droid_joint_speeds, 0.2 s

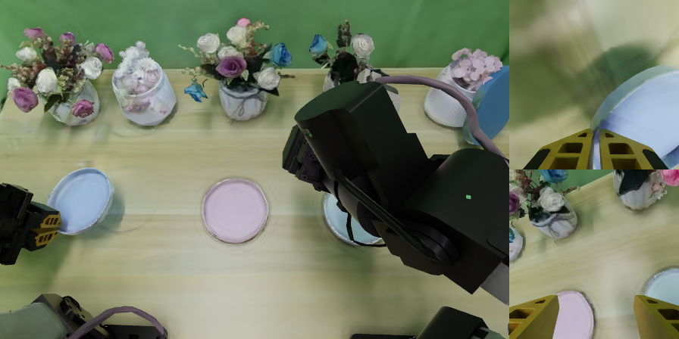R joints 45 57 44 -36 24 53, 242 -80 174, 71 14 -69, -14 -93 -33, 54. L joints 48 76 39 -56 23 -20, 168 321 54, 27 -29 -92, 88 -31 36, 2. Camera -5 -4 575, 47 3 -88, 3 -100 -1

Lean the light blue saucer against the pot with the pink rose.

[0.35, -0.10, -0.14, 0.49, -0.26, 0.38, 0.43, -0.34, 0.47, 0.31, -0.51, 0.62, 1.11, 1.00]
